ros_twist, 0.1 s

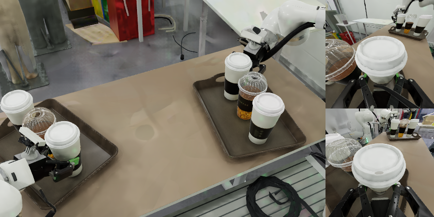R 536 -302 86, -38 83 -42, 91 41 -1, 72. L 453 335 84, 45 -79 -42, -87 -49 0, 72. Camera -168 309 826, 65 -29 -71, -41 -91 0

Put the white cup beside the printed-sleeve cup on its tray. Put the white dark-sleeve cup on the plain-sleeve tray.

right_twist: {linear: {x: -0.002, y: 0.005, z: -0.015}, angular: {x: 0.01, y: 0.03, z: 0.01}}
right_gripper: {position: 0.082}
left_twist: {linear: {x: 0.000, y: 0.002, z: -0.024}, angular: {x: -0.01, y: 0.03, z: -0.01}}
left_gripper: {position: 0.083}
